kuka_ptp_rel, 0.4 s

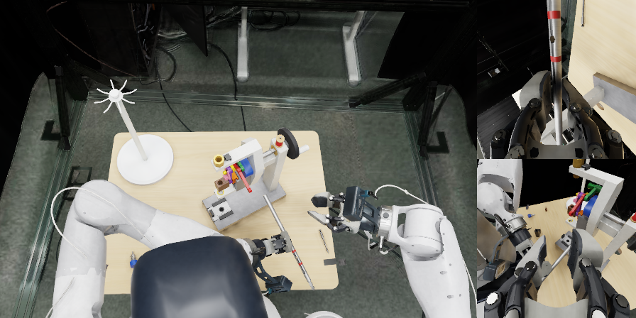R joints -152 -20 165 -121 22 -56 45, 305 -245 415, 30 93 -21, 95 -31 0, 27. L joints 2 -86 23 -114 91 -11 -39, 273 -210 207, 31 -77 -55, 0 58 -81, 11. Camera 17 -44 1255, 44 -3 -90, -1 -100 2

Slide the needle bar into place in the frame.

R: PTP_REL {A1 7.29, A2 5.85, A3 -3.35, A4 1.05, A5 14.54, A6 -0.78, A7 13.13}
R: GRIP(26.1)
L: PTP_REL {A1 -6.24, A2 3.68, A3 10.69, A4 -2.94, A5 27.71, A6 6.99, A7 3.77}
L: GRIP(0.0)
